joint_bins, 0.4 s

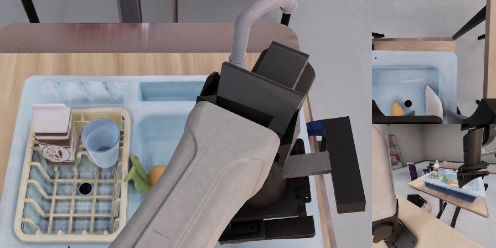R joints -28 108 95 -70 13 61, 318 -173 97, 0 -26 -97, -100 -1 0, 56. Camera 98 -117 686, 51 0 -86, 0 -100 0

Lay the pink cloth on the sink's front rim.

128 128 128 128 128 128 193
